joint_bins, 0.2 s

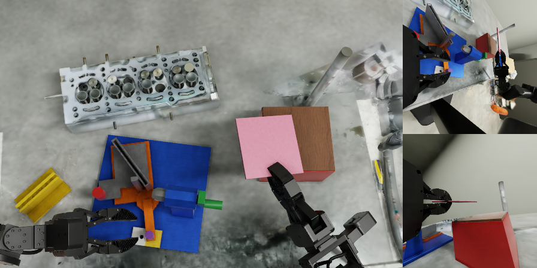R joints 14 -71 54 -142 -138 -38 44, 341 -147 174, 90 42 15, 5 23 -97, 5. L joints 30 50 14 -140 8 20 -70, 261 155 101, 6 -76 -64, -99 1 -11, 33. Camera 156 16 993, 32 -3 -95, -9 -100 0

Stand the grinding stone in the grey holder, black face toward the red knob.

114 139 115 125 113 161 95 0 113 132 128 122 113 95 138 82
